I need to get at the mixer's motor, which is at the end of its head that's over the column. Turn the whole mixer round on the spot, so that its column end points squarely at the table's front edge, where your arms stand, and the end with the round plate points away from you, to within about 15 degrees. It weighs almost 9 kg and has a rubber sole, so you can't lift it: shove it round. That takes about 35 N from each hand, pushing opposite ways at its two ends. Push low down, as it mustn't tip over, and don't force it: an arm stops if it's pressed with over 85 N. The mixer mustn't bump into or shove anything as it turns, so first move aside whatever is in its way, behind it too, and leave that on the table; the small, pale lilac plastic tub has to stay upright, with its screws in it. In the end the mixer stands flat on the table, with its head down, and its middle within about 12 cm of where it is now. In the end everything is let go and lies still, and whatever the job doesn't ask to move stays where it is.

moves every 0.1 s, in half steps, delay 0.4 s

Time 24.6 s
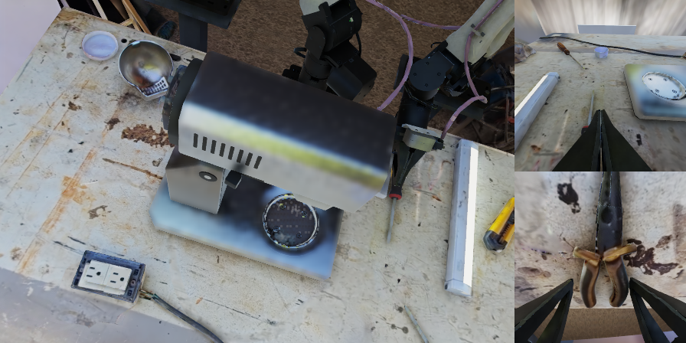C565 R543688374502600499405502531069 L583672328480537409402500522000

R487498509504500502492
R487488507
R489468507
R490450505
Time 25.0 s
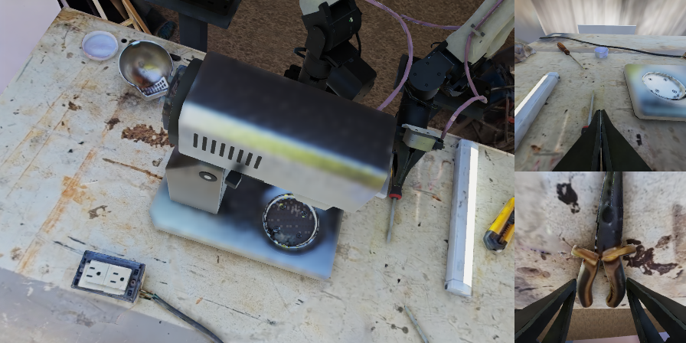C565 R543688374502600499405502530064 L583672328480537409402500522000

R490450505
R498452498
R505456492
R507458491494500496490
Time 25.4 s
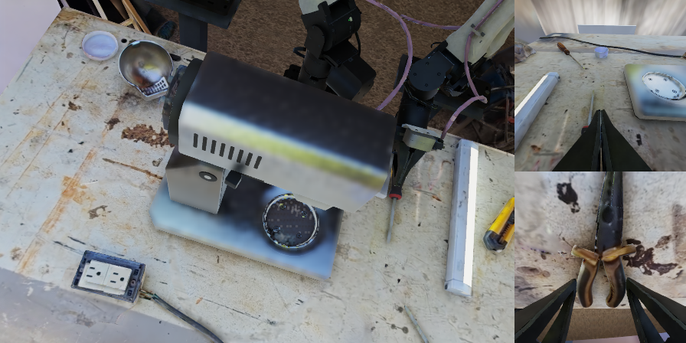C565 R542688375500600501405500530064 L583672328480537409402500522000

R509458487492500495490
R509458487493500493490
R509462487493500493490
R505470492494500496490
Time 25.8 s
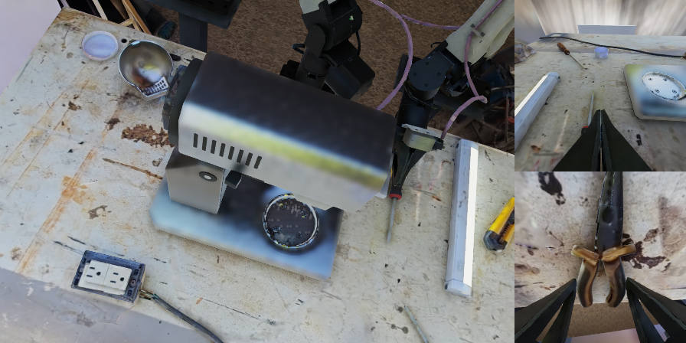C565 R541687377498600504405497530064 L583672327480537409402500522000

R502484496
R498498500
R498506500
R498506500
